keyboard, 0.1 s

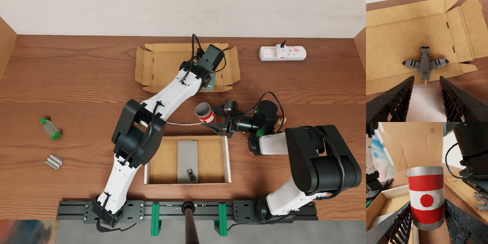R 94 654 242, -98 8 20, 21 7 98, 52. L 80 710 421, 11 87 48, 98 -2 -19, 52. Camera 790, 1 95 32, 100 -1 0

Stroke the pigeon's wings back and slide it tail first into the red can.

R> x12 L> f3 x1
